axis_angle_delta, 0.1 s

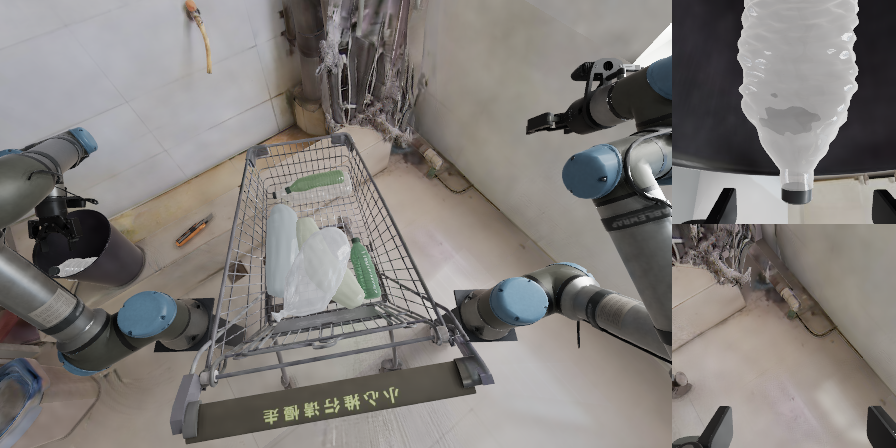R 372 -544 842, 49 -1 -87, -3 -100 0, 87. L 224 876 528, -82 -1 -57, 0 -100 1, 87. Camera -149 -21 1429, 44 0 -90, -3 -100 -2

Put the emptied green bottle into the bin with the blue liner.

right gripper: 8.7
left position: 0.7 0.1 1.6; rotation: 0.54 -0.84 0.06 0.2; gripper: 8.7
